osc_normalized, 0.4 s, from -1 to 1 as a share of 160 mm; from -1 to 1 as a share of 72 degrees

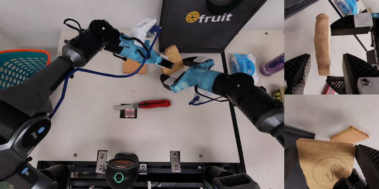R 378 -141 105, 57 41 -72, -59 81 -1, 89. L 390 -102 133, 2 -79 -61, -65 -48 60, 48. Camera 143 -25 585, 28 1 -96, 1 -100 -1

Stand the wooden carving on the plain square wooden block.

[0.003, -0.011, 0.000, 0.000, 0.000, -0.003, -0.41, 0.003, -0.008, -0.010, 0.001, -0.001, -0.003, 1.00]
